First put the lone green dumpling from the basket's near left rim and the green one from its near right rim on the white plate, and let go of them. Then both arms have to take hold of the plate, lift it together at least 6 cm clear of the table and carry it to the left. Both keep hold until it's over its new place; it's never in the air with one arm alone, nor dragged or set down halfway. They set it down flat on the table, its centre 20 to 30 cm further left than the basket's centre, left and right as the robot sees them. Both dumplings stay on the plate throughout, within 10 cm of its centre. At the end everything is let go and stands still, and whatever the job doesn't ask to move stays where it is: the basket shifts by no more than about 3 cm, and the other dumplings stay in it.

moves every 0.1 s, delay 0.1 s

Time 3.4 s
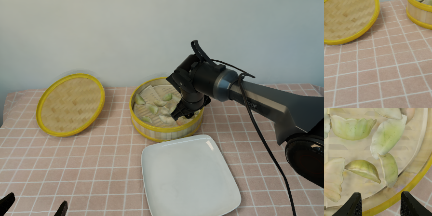C546 R521617356515591539579465551033 L436603286506537593598513489099

R497517528498494502500
R499520530498494502500
R500519522498495501500
R501518514498497500500
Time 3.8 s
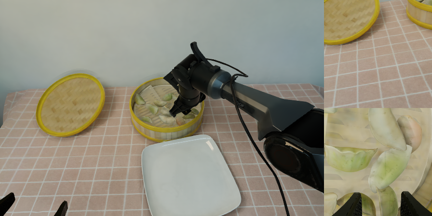C546 R520623365511592539575467557033 L436603286506537593598513489099

R501514507
R501511503
R506509499497501500500
R510508496497501499500
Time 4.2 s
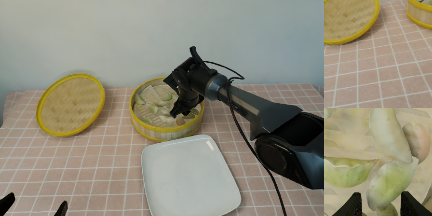C546 R520627367510592537574468559033 L436603286506537593598513489099

R513508494496501499489
R515509493496501498489
R513508495497501499494
R509507497
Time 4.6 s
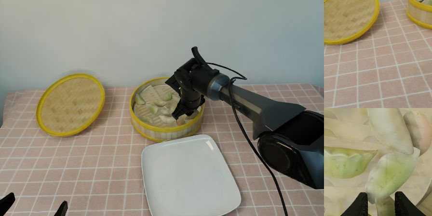C546 R521627366511593535574468560022 L436603286506537593598513489099

R508506498
R508506498
R508506498498501499485
R508506498498501499485
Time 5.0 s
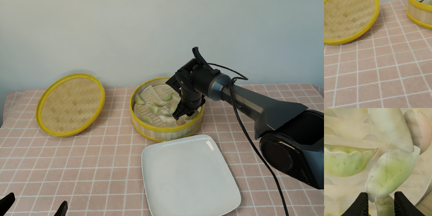C546 R522627366511593536574468560017 L436603286506537593598513489099

R506506498497501499494
R504506498498501499495
R503505498498500499495
R503505498498501499495
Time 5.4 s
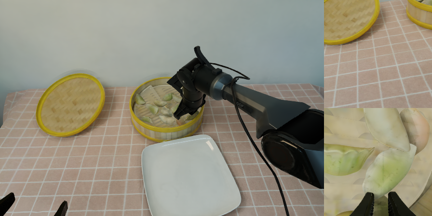C546 R522627366510593536574469560012 L436603286506537593598513489099

R503505499
R503504499
R503504499
R502504499
R502504499
R502504499
R502503499
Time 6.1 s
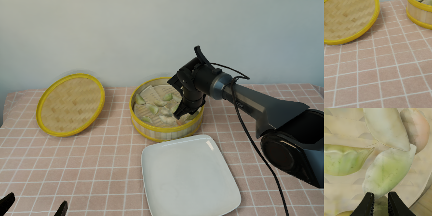C546 R522627366510593535574469560012 L436603286506537593598513489099

R502503499
R502503499
R502503499
R502503499
R502503499
R501502499
R501502499
R501502499
R501502499
R501502499
R501502499
R501502499
R501502499
R499502500
R497501501
R495496501501500500490
R493492502502499501490
R493482502504499502504
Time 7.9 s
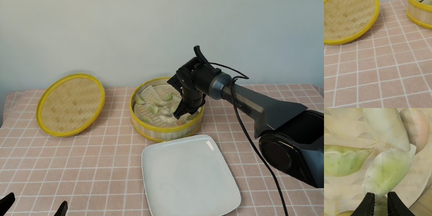C546 R522627366511593534574469560011 L436603286506537593598513489099

R493472502506499503500
R493466502507499503490
R492460502508499504500
R491459504509499505504
